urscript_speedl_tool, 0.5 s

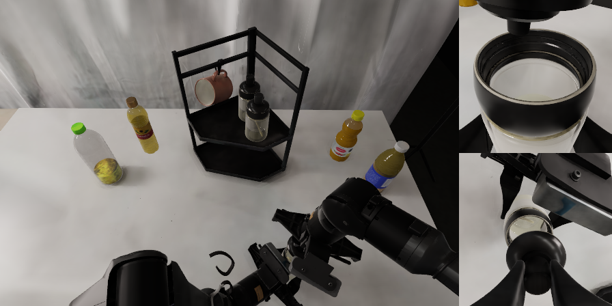R 139 546 186, -8 99 10, -89 -12 45, 22. L 135 674 183, 76 41 51, 56 0 -83, 62. Camera 717, -2 79 62, 100 3 0

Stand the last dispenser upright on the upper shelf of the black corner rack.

speedl(in_tool([0.006, -0.003, 0.013, 0.07, 0.04, -0.02]), a=5) # right
rq_move(208) # right
speedl(in_tool([0.000, 0.000, 0.000, 0.00, 0.00, 0.00]), a=5) # left
rq_move(200) # left
